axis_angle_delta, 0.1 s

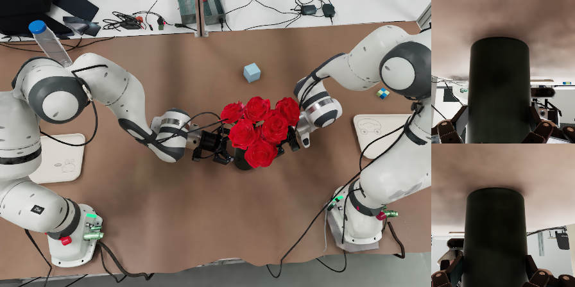R 225 -163 99, -28 90 -34, -96 -30 0, 82. L 223 -109 101, -19 -92 -33, 98 -20 -1, 81. Camera -224 12 1085, 44 -2 -90, -7 -100 -1

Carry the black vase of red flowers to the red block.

right position: 0.3 0.7 0.1; rotation: 0.93 0.28 0.23 2.0; gripper: 6.2
left position: 0.4 -1.3 -0.4; rotation: -0.93 0.21 -0.31 1.6; gripper: 6.2
